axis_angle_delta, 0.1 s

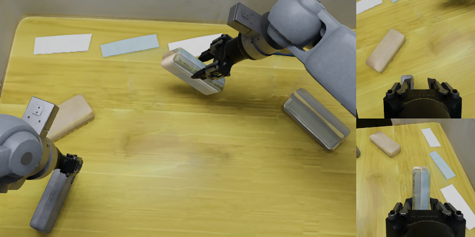R 586 -148 122, 29 52 -81, 89 -46 2, 38. L 429 161 140, 23 -16 -96, -59 -81 -1, 37. Camera 96 21 1005, 39 -10 -91, -25 -97 0

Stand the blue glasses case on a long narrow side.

right position: 0.2 0.8 0.1; rotation: -0.74 0.26 0.62 6.2; gripper: 0.0
left position: -1.8 1.7 0.2; rotation: -0.20 0.21 0.96 2.5; gripper: 4.5
